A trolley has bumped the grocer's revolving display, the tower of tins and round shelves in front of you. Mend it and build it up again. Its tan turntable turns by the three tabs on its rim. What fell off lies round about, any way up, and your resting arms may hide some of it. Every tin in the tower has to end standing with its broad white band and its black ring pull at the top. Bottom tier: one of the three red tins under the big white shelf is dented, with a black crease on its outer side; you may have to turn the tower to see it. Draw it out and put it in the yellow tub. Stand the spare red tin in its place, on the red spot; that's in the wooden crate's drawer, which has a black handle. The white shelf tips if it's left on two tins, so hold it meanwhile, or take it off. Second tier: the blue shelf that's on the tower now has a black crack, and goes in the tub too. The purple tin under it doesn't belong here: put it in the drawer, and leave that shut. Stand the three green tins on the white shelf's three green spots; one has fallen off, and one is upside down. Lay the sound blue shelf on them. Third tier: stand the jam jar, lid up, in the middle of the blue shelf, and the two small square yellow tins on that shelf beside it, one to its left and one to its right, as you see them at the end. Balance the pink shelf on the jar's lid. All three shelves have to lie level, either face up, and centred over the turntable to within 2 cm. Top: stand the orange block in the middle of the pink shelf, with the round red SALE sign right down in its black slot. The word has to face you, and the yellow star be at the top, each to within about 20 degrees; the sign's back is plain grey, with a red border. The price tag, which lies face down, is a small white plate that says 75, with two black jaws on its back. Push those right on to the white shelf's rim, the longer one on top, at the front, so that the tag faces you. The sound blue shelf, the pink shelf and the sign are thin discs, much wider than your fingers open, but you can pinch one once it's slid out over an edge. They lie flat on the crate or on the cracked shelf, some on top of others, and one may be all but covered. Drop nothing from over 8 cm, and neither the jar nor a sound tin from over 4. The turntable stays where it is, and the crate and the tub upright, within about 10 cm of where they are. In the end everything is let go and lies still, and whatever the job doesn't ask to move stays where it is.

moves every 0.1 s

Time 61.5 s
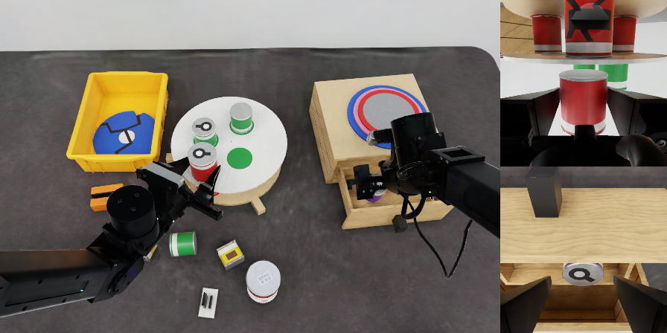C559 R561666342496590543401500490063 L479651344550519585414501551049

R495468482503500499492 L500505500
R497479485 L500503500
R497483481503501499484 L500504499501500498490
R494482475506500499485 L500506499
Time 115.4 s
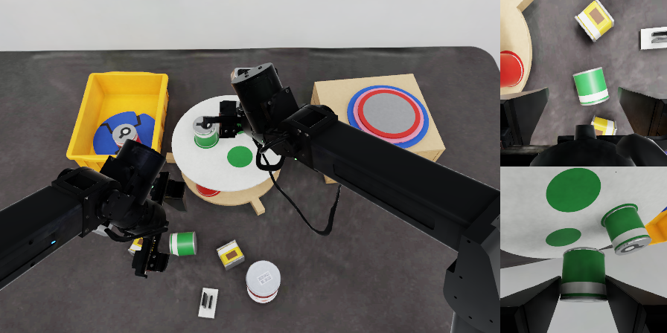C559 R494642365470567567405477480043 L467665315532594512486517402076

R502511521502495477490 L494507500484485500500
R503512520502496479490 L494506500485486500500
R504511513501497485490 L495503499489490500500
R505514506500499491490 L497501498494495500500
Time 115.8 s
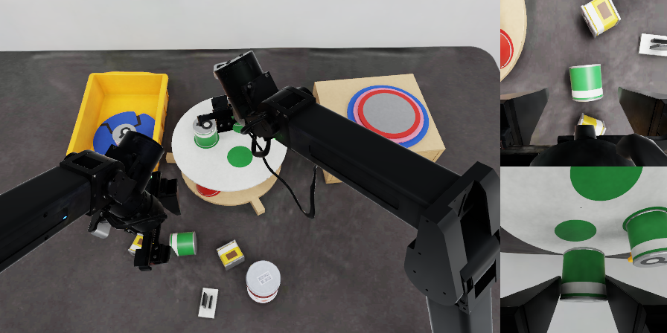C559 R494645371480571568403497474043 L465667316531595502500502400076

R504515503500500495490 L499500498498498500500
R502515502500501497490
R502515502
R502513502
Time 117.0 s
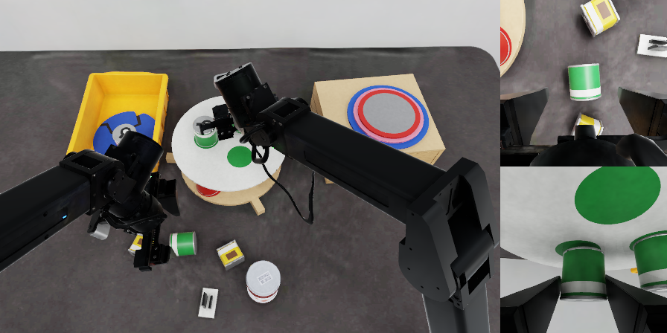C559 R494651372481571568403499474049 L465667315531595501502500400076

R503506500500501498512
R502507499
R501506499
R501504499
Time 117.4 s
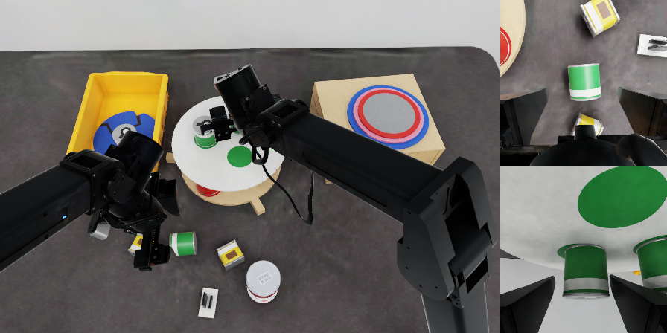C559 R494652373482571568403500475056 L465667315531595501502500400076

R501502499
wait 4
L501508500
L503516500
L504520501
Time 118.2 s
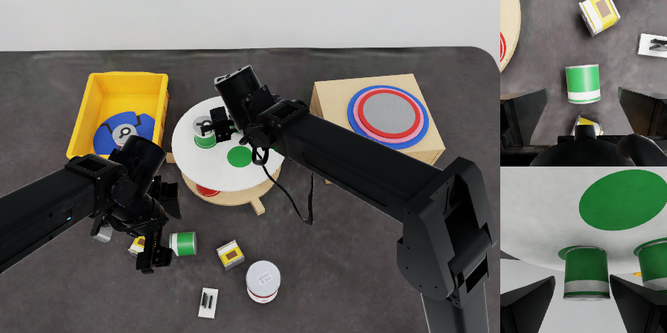C559 R494652372482571568403500475056 L466671315531595500501500400076

L503517501
L502514502
L501509501
L502508501
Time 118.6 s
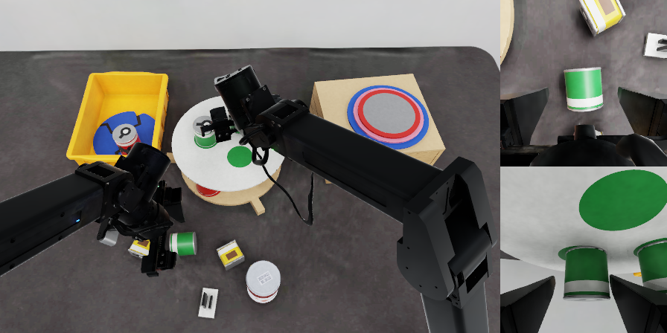C559 R494652372482571568403500475056 L467675315531595501501500400076

L501508500
L501510500
L501510500
L501510501
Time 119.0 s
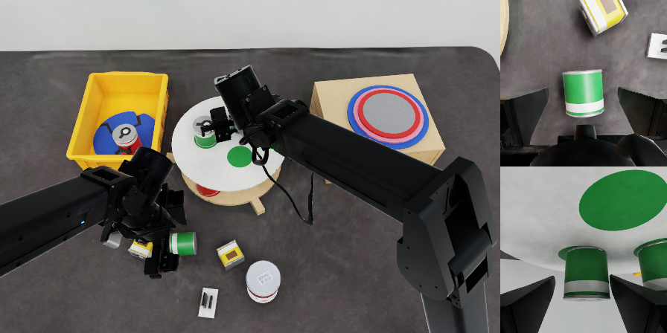C559 R494652372482571568403500475056 L467677315531595501501500400076

L501508501
L500505500500499501460
L500503500500500501460
L499502500500500501460
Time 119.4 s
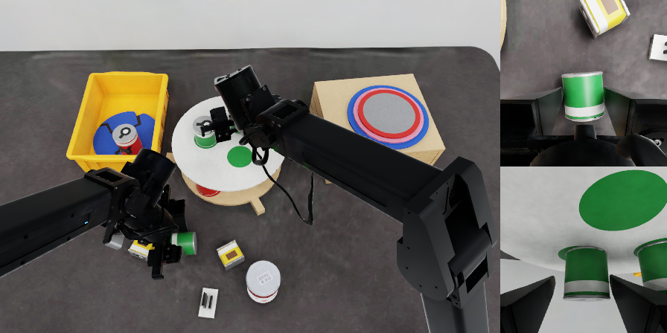C559 R494652372482571568403500475056 L468679315531595501502500400044

L498502500500500501460
L498502501500500501460
L498502501500500501460
L498502501
L498502500
L498502500
L498502500
L499502500
L499502500
L499502501
L498502500
L499501500
L499502501
L499502501
L498502500
L499502500
R501488495 L500488502
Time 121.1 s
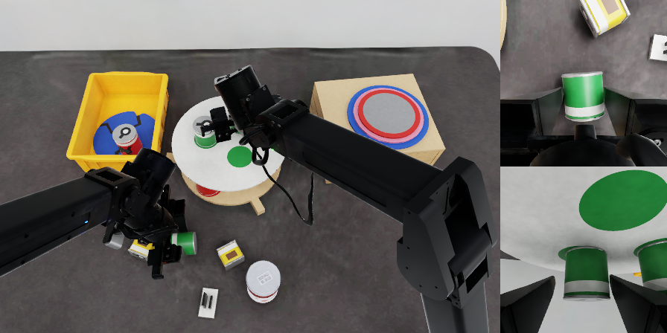C559 R495652372483571568403501474056 L468679315531595500502500400044

R503476490 L501475503502501501490
R507473487 L506464508505506500490
R509475488 L513460512508510497490
R511485489 L514465512508511497490
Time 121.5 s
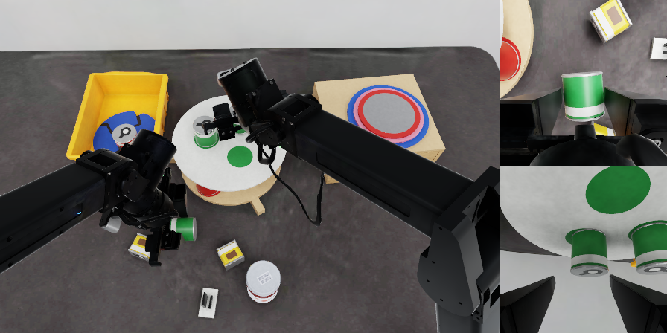C559 R497644368482571568403501474056 L469668319529595505496507400044

R518491484499501500500 L514467512508511498490
R526490479499501500500 L515466513509512499490
R527488480 L514468513509512499490
R526489480500500501500 L513471512509512499490
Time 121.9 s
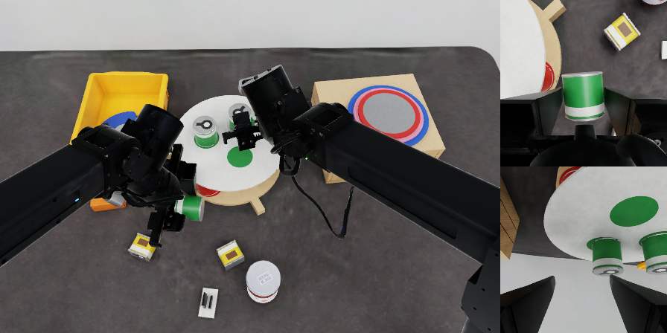C559 R507642360484572567403502475056 L473657325530595512483517403044

R526492479 L513473512510513499490
R525493479499499502500 L514474511510512498490
R526492480 L513476511510512498490
R527493479 L512479510510513499490
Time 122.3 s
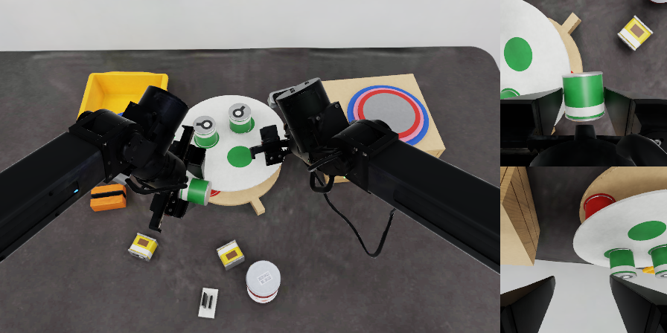C559 R517640352484573566403501475056 L476651329531593518472527408044

R526493480 L512480510510512499490
R525493479 L512482509511512499490
R526494478 L511483509512512499490
R525494479 L511483509512512499490
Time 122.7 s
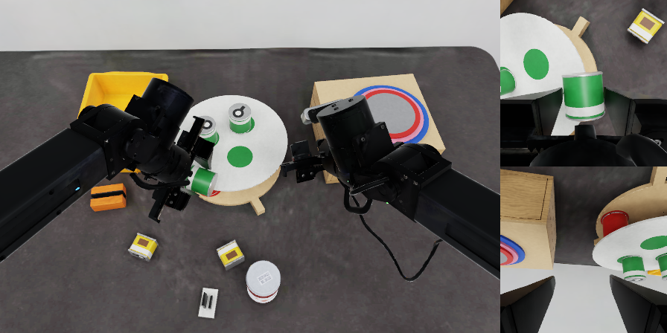C559 R528639344484573566403501476056 L479647332532592523459535416044

R526494479 L511483510512512499490
R527495478 L511485509513513499490
R527495478 L511486509513512499490
R526495477 L510488507513512499490
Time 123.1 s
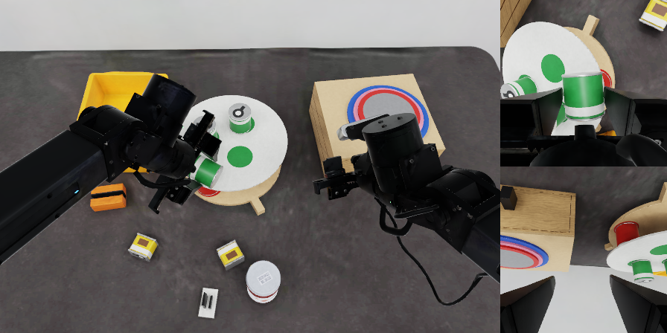C559 R541637335484573566403500476056 L481645336534589531446545429044

R527495477 L509491506513512500490
R526496478 L509491506513512500490
R526496477501498500500 L510491507513512500490
R527496476 L510491507514512500490
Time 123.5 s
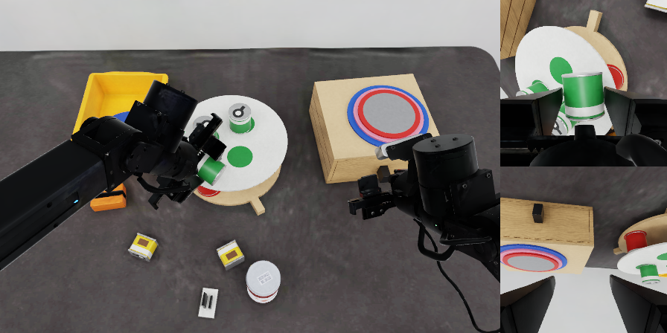C559 R552636326484573567403501476056 L482645337535586538436551442044

R526495477 L509491507513512500490
R525496477 L509490507514511500490
R526496476501498501500 L510490507514511501490
R525496476502498501500 L510490507514511501490
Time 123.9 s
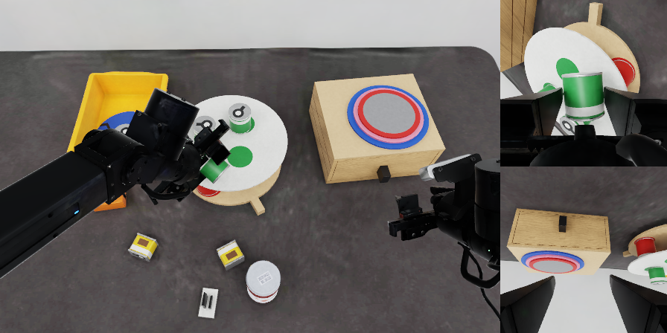C559 R564635318485572568403501477056 L483646339536582544428555457044

R512497485501497501500 L510490508516513501490
R500498494501496501500 L511490509518514502490
R496498498501497501500 L512489510520515503490
R497497499 L513487511520515503490
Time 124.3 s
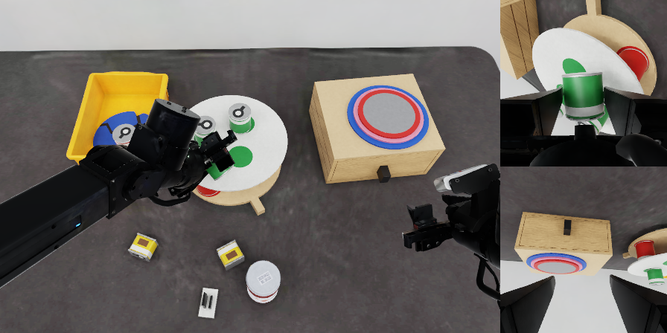C559 R566635315484572568403501475056 L485647341538576553419555479044

R498497499 L512487511521514504490
R498497499 L512487510521514504490
R498498500 L512487510521514504490
L513486511521513504490
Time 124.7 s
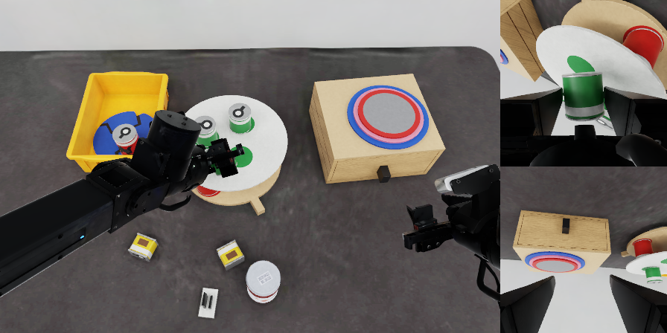C559 R566634315482571568403501475056 L487647344541568562413550503044

L513486511522513505490
L513486510522513505490
L513487510521512506490
L513487510521511506490
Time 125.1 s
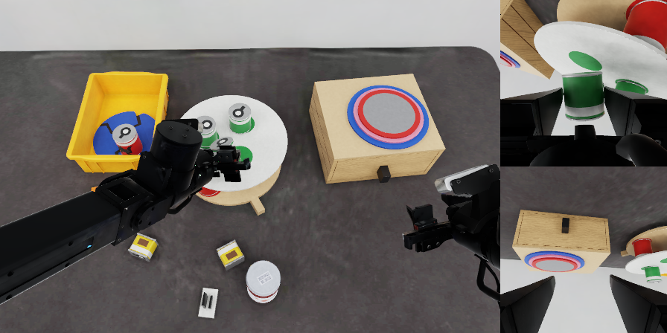C559 R566634315482571568403500474056 L489648347543558570410537524044

L513487510522511506490
L513487510522511506490
L513486510522510507490
L513485509523509507490
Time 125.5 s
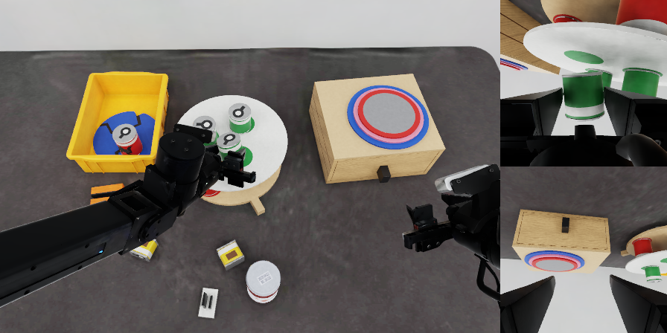C559 R566634315482571568403500474056 L491649351544547577410519540044

L513487509523509507490
L513488509522508507490
L511492506516506504490
L509495503510504500490
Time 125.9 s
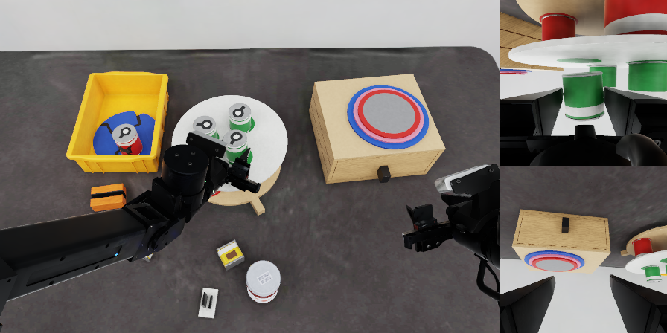C559 R566634315482571568403500474056 L493651353544537582412501547044

L507496501506504498490
L507495500505503497490
L507493500505503497490
L507494500504503497490
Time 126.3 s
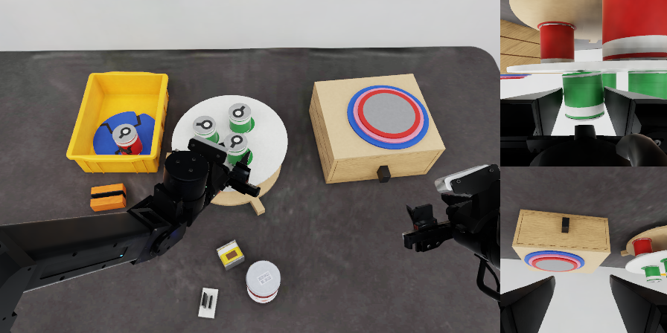C559 R566634315482571568403500474056 L493653353544535582412499547044

L507495499503503497490
L506498499503503497490
L506498498502503498490
L506498497501503499490
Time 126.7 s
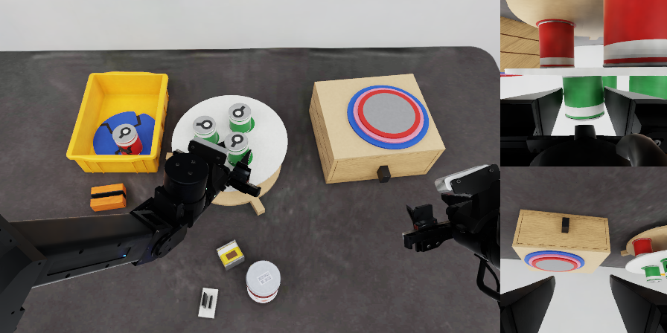C559 R565634315482571568403500474056 L493653354545532583412499547044

L505498497500503499490
L505498497500503499522
L505498497500503499522
L505498497500503499518
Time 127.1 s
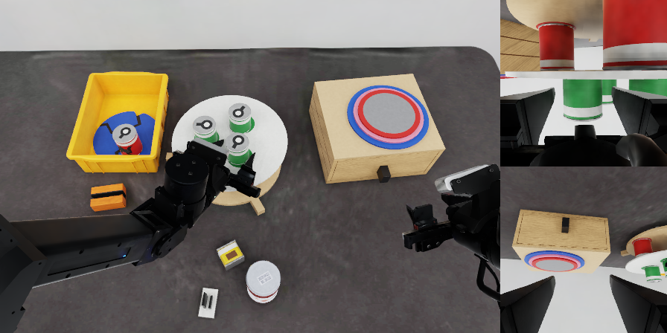C559 R565634315482571568403500474056 L493654354545533583412499548063

L505496498501503498500
L504496499
L503496500
L501497500
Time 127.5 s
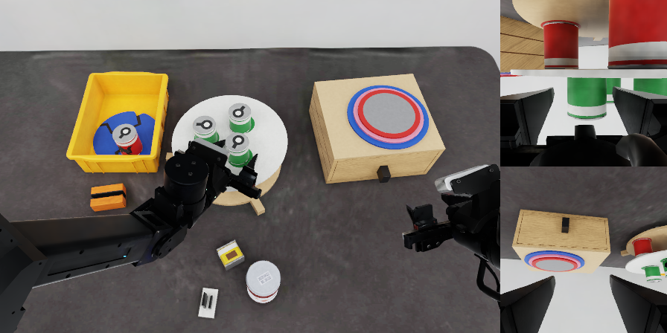C559 R565634315482571568403500474056 L494654353547532582413500549064

L501498500
hold
hold
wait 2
R489501509498502501500 L496488493
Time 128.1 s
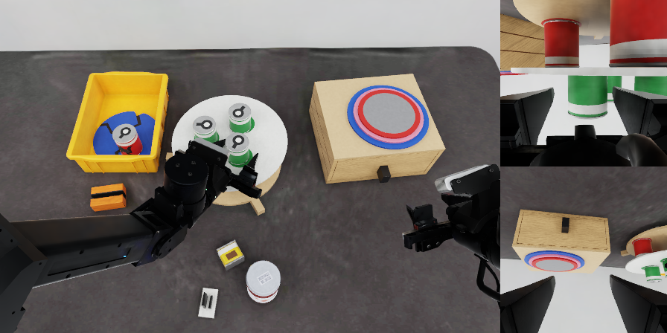C559 R565635316482571568403500474056 L494653353547532582413500550064

R478503519496503501500 L492477486
R475501526496505501508 L487477484499499501500
R476498528498506501508 L484487485497498503500
R477498526498506501500 L483494487496498504500
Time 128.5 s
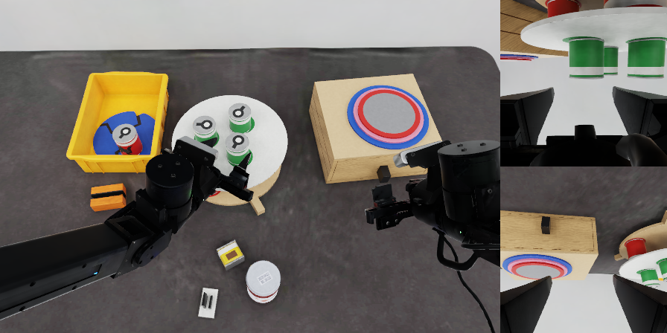C559 R554637324482576563403497476064 L490643347547532582413500550064

R477499526498506500505 L476495485495497505500
R476499527498506500505 L468495483494495506500
R477500526498506500500 L466496483494495507500
R477500526498506500505 L465498483493495507500
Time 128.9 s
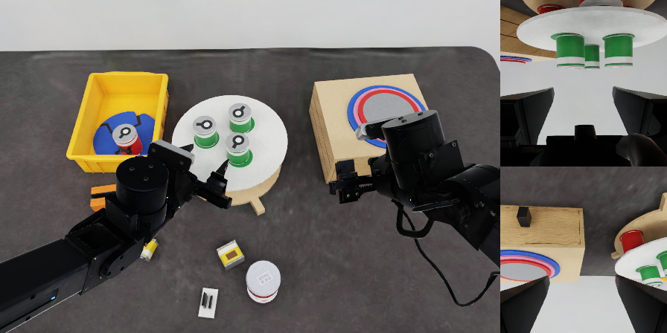C559 R543638333485579560402496481069 L480639341542539582411498546064

R476500526498506499505 L464500482492495507500
R477500525498506499500 L465501482492495506500
R477501525498506499505 L465501482491495506500
R477503525498505498505 L464501482491495506500
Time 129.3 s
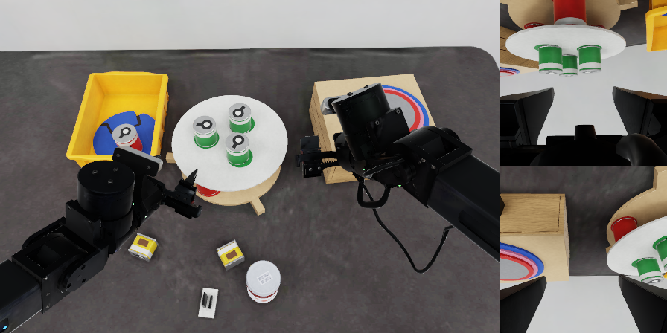C559 R533638343488580559401495487076 L467638334534548581409496540064

R477503524498505498500 L465500482491495505500
R478503524498505498500 L466498482492496504500
R478503524498505498500 L466497482492496503500
R478504523498505497500 L467497482492496503500
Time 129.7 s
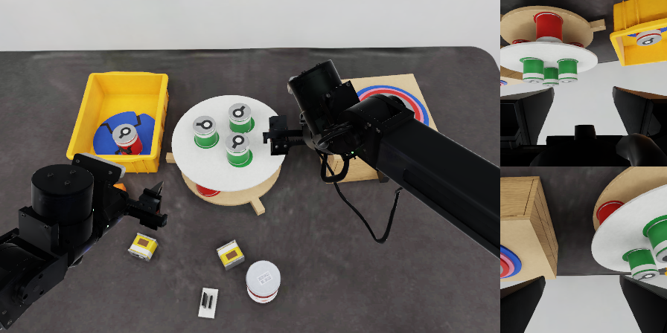C559 R522639352491582557401495491077 L454637328526557578406496535064

R478505523498505497500 L467497481492496503500
R478505524499505496500 L467496481491496502500
R481505522499505496500 L470496482492497502500
R489505513499504497500 L481497487495499501500
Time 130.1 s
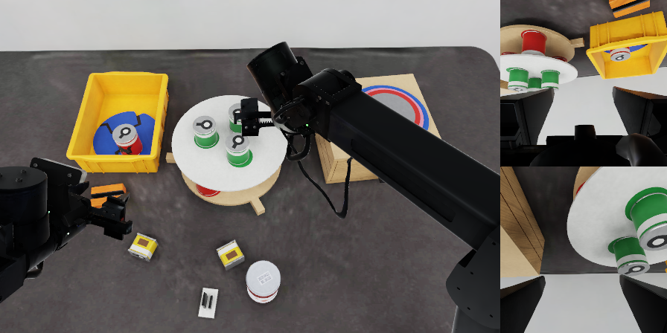C559 R512640361495582557400497495077 L442636322521565573404498529064

R493504511499503497500 L485498489496499501500
R493503512500503497500 L485496491496499500500
R492505512500503497500 L485495491497498500500
R494505509499503497500 L488496492497499500500
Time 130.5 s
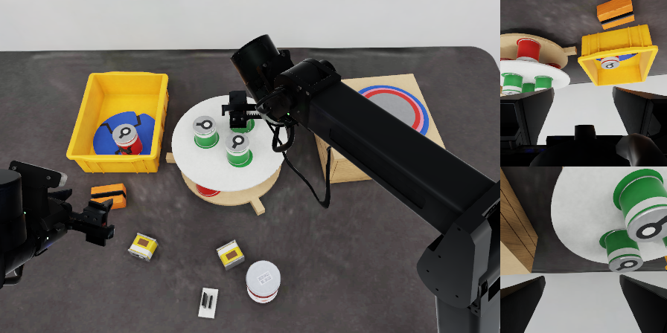C559 R508640365496582557400497497077 L436635319519568570404499527064

R496504507499502497500 L490497493
R498504506500502497500 L492496494498500500500
R498505506500502497500 L494496494
R498505506500502497500 L494496495499499500500
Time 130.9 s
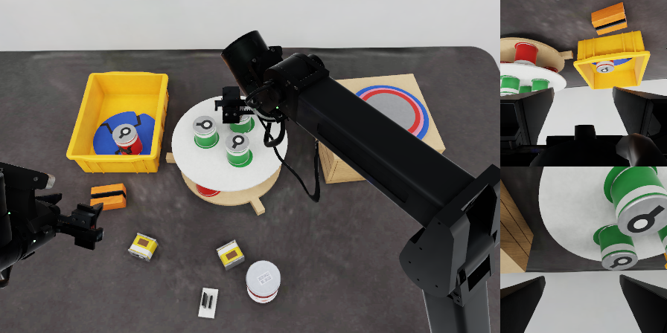C559 R506641367497582557400498498077 L434635317519570569404500526064

R498504506500502497500 L493497495
R499504505499502497500 L493496496499499500500
R501505503499501497500 L497496497
R503505501499501497500 L500496498
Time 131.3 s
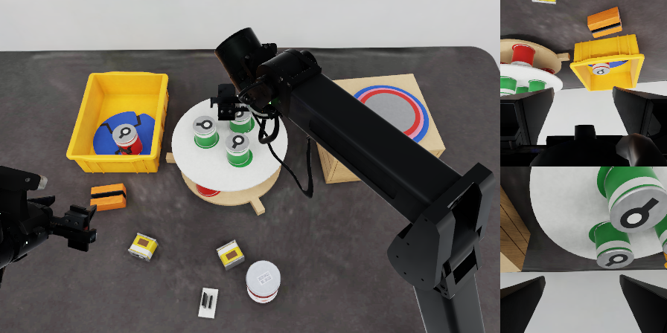C559 R504641369498582557400498499077 L431635316517571568403500525064

R504504501500501497500 L500497499
R504504501500501497500 L500497499
R503504501500501497500 L500497499
R503505501500501497500 L500497499
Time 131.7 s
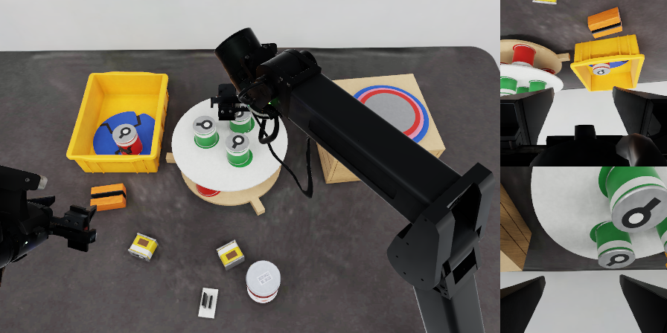C559 R504641369499582557400499499077 L432635316518571568403500525064

R502504500 L500498499
R502502500
hold
hold
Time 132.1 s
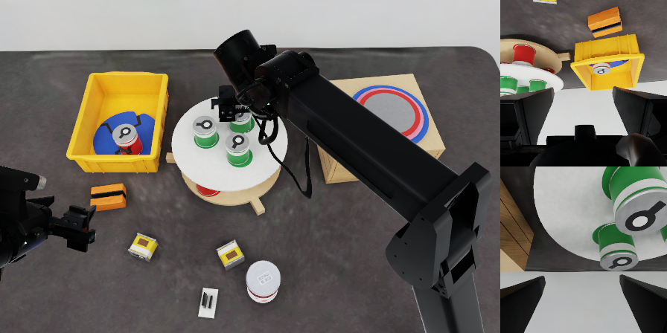C559 R505641369500582557400500500077 L432634315518571568403500525064

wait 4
R500508503
R500515505
R500518507
R500516507
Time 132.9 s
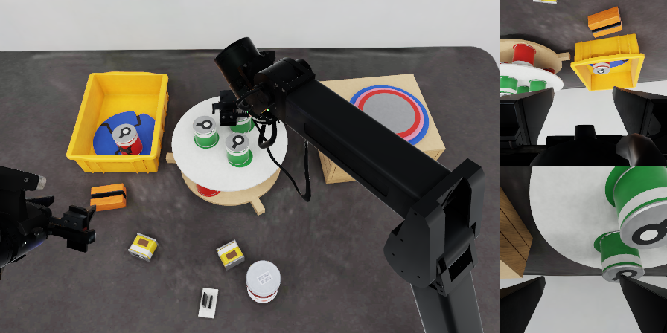C559 R505646370501582557400501500077 L432634315518571568403500525064

R500513505
R501512502
R502515500497500499500
R503517499496500498500
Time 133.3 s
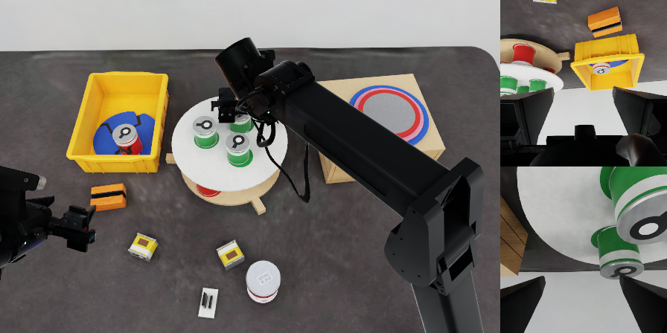C559 R504646372499580560400499500077 L432634315518571568403500525064

R503520500496500498500
R504522499496500498500
R504524499495500498500
R505524497494499497500
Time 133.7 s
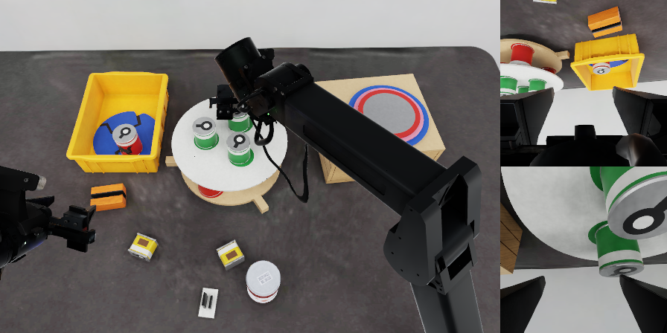C559 R503646375497578563400496501077 L432634315518571568403500525064

R506524494493499496460
R507524492492499496460
R508525491492499495460
R510525490492500494460
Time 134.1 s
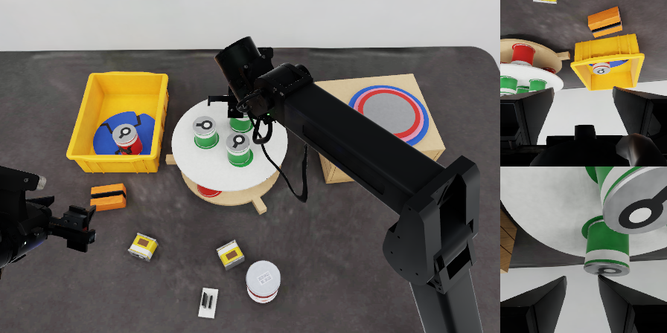C559 R502646376497577564400495501023 L432634315518571568403500525064

R511525489491500494469
R508525488490498495487
R497515491494497499500
R492494501502499503500
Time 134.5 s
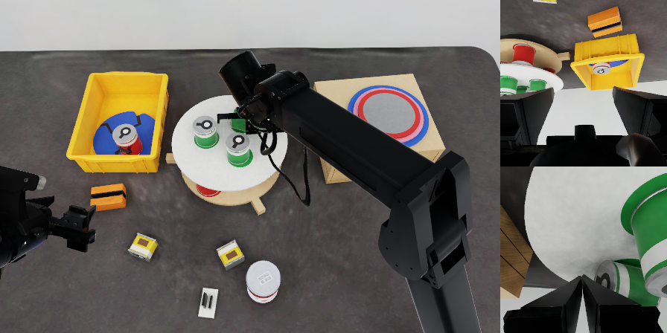C559 R506655372503584554400503500000 L432634315518571568403500525064

R495490504503500503500
R498492503502500502500
R500493503
R500495503
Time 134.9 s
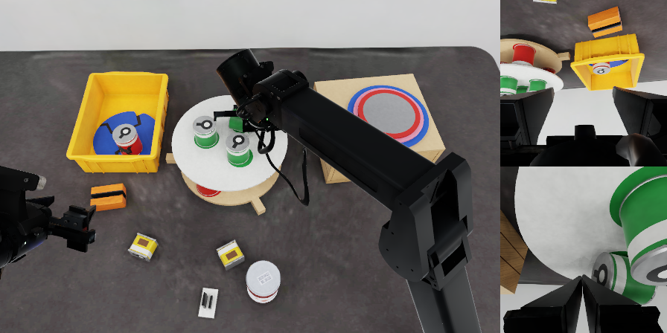C559 R504653372501583556400501499000 L432634315518571568403500525064

R501498502
hold
hold
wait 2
R505490499
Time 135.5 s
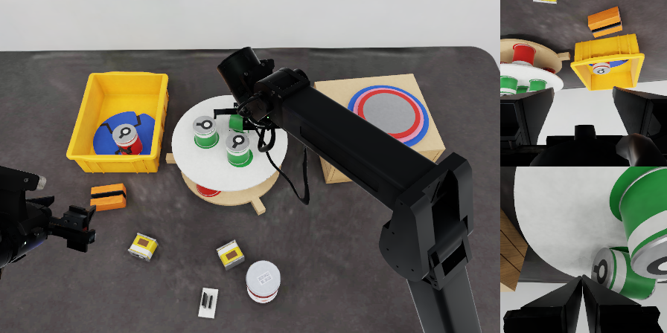C559 R505653373500583556400501500000 L432634315518571568403500525064

R510478499
R508473499499494501514
R503476498498488503506
R498488496497482503518
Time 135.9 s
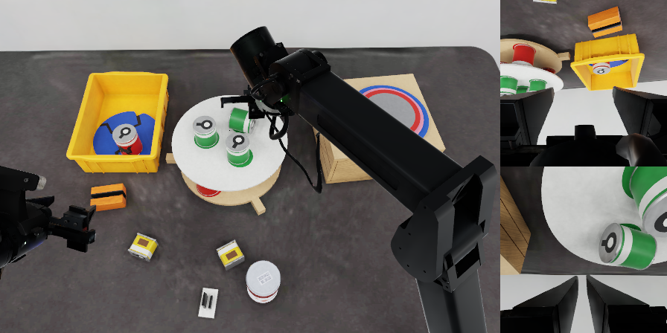C559 R507644372494583555400498491010 L432634315518571568403500525064

R496495495498479504514
R494499496500477504524
R493499497501477505515
R492499497502477505520
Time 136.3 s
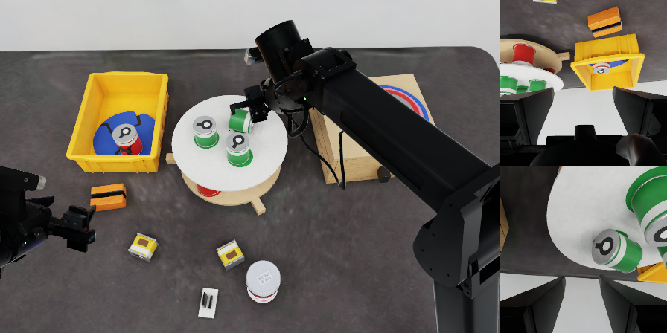C559 R506644371475583549407492465038 L432634315518571568403500525064

R492498497504477505513
R492498497505477505519
R492498497506477506513
R492498497508477506519
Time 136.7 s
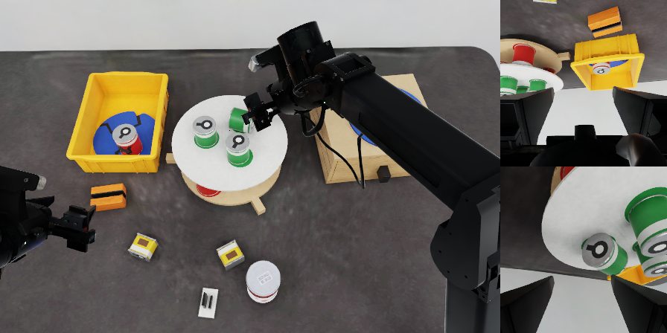C559 R505644370457579544420488441062 L432634315518571568403500525064

R493497497509478506513
R492496497510478506509
R492496497510479507500
R492497497511479507500
